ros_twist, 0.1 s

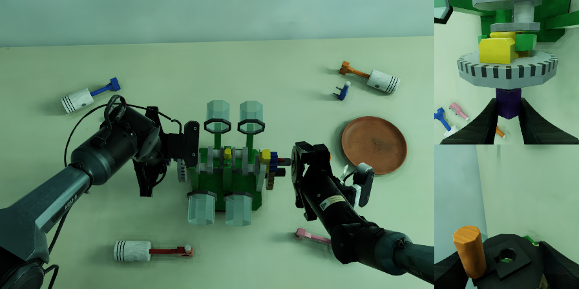R 337 -152 110, 83 21 -51, -52 1 -85, 74. L 347 134 128, 24 -1 -97, -97 6 -24, 25. Camera 18 12 855, 44 0 -90, -2 -100 -1

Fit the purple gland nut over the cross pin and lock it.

right_twist: {linear: {x: 0.002, y: 0.012, z: 0.001}, angular: {x: 0.00, y: 0.00, z: 0.00}}
right_gripper: {position: 0.033}
left_twist: {linear: {x: 0.000, y: 0.000, z: 0.000}, angular: {x: 0.00, y: 0.00, z: 0.00}}
left_gripper: {position: 0.000}
